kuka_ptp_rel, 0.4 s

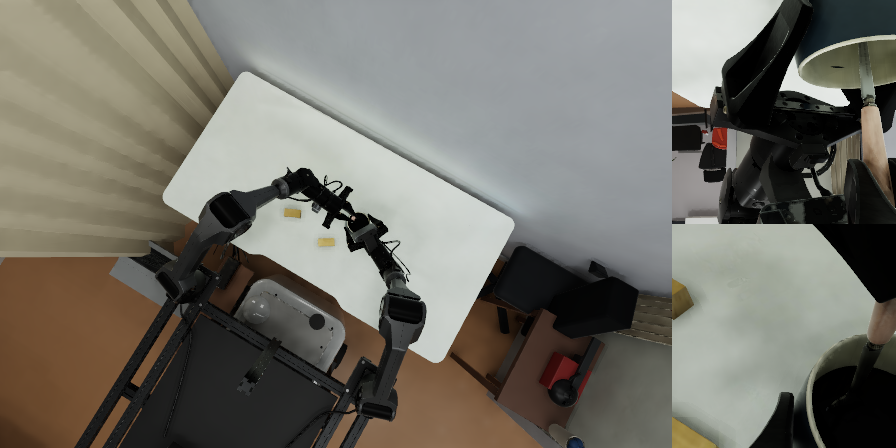R joints 16 148 -65 -47 -51 9, 412 -40 67, 43 73 -52, 86 -51 -1, 86. L joints -17 141 -91 -75 54 -52, 408 -17 152, -1 -84 -55, 100 -3 2, 11. Camera 277 -26 1189, 8 5 -100, 50 -87 0

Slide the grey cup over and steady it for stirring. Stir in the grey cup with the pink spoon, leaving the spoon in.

R: GRIP(71.8)
L: PTP_REL {A1 -0.64, A2 3.19, A3 -3.11, A4 -5.67, A5 1.30, A6 4.82}
L: GRIP(0.0)
